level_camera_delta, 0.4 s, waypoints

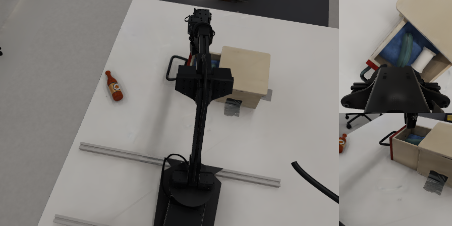R 84 753 578, 1 100 -1, 47 -1 -88, 28. Camera 867, 0 89 45, 100 0 0

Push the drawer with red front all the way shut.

R384525504501432500499
